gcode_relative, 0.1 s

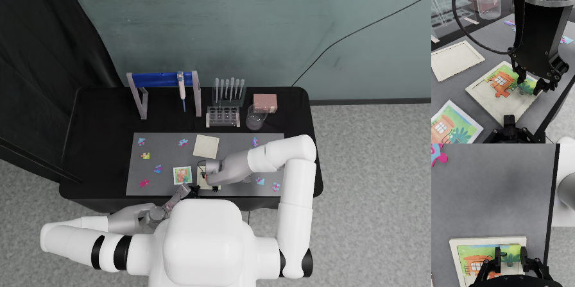R 294 -27 21, 0 0 -100, -100 -2 0, 28. L 271 54 18, 64 -61 -47, -69 -72 0, 0. Camera 19 -30 1186, 38 1 -93, 4 -100 1

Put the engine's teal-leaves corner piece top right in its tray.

T1 G91 G1 X0.0 Y0.0 Z0.0 A0.0 B0.0 C0.0 S40.3
